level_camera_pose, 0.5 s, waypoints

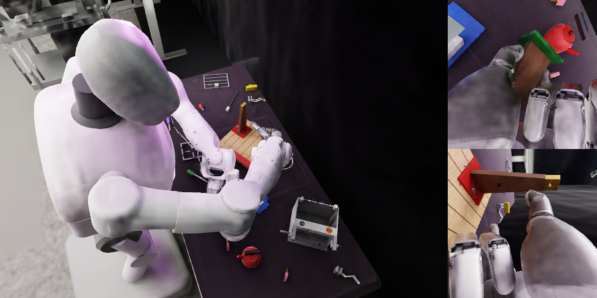R 120 935 735, -64 33 69, -62 -75 -22, 68, tips -61 -55 199, -58 -135 199, -27 -77 97, -7 -80 91, 11 -88 81. L 33 992 386, 72 38 -58, -67 15 -73, 42, tips -51 70 195, -51 123 196, -27 77 97, -6 80 92, 12 87 83. Camera 1063, -1 83 56, 100 1 0
R530734434436533569438425478068t500500500i500500500m500500500r500500500l500500500 L508748347572538442433515427042t500500500i500500500m500500500r500500500l500500500

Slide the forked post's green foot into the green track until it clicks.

R545737408463514592436424486070 L498741350564535431429562466029
